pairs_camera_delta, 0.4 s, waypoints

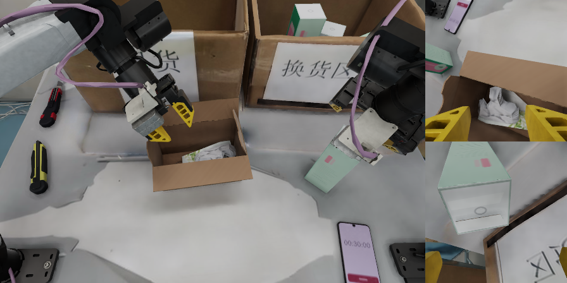R 287 -36 483, 5 22 97, -74 -64 18, 94. L -68 -24 471, 55 74 38, -82 56 12, 44. Camera 631, 0 -53 -85

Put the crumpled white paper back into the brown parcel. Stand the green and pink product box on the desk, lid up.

R: position x=+0 y=+0 z=+0 rotation rx=+0.0 ry=+0.0 rz=+0.0 grip=+1 | L: position x=-2 y=-5 z=-14 rotation rx=+0.0 ry=+1.1 rz=-1.3 grip=+1
